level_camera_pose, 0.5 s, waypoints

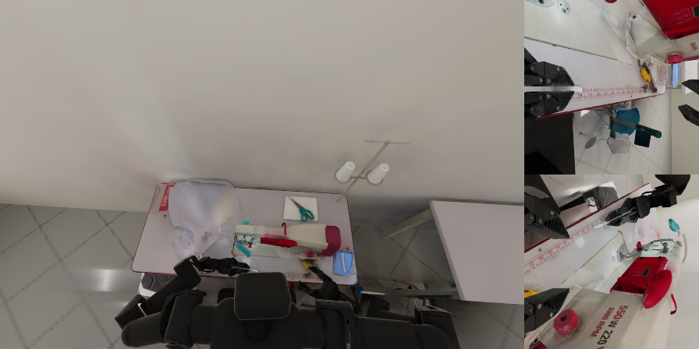R 234 1184 93, -65 54 53, 63 0 77, 75. L -55 1293 126, 84 55 -6, -8 0 -100, 9. Camera 1325, 2 88 48, 100 -2 0
R558796273435554553563500577075 L486823281584555494492500400009

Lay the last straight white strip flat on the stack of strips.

R559796273435554553563500577076 L486824281584555494492500400024
